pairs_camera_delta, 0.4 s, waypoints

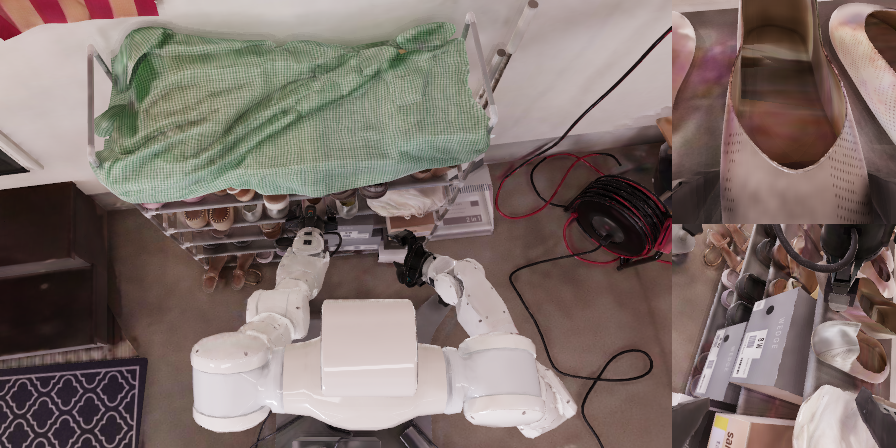R 161 68 1451, -52 -23 82, -25 -88 -41, 86. L -64 -44 1601, 4 -54 84, 100 5 -1, 84. Camera 1362, 1 -32 -95

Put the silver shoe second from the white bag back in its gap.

R: position x=+0 y=+0 z=+0 rotation rx=+0.0 ry=-0.1 rz=-0.1 grip=+1 | L: position x=-1 y=+5 z=-8 rotation rx=+0.2 ry=+0.2 rz=+1.8 grip=+1
